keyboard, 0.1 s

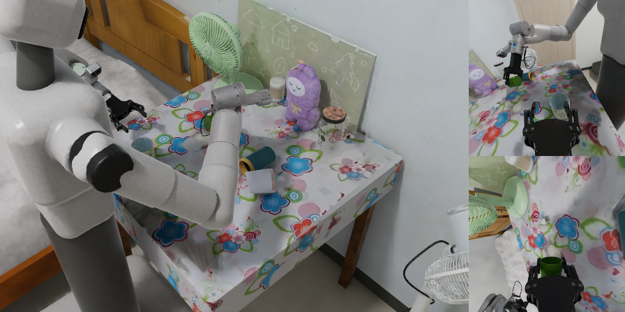R -52 894 1134, -14 79 59, 32 60 -73, 51. L -310 881 1122, 76 20 -62, -65 20 -73, 69. Camera 1000, 0 68 74, 100 0 0

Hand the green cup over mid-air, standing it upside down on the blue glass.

R> a8 r4 s2 i1 e3 j3 x41 L> d10 r5 w2 i2 q2 l3
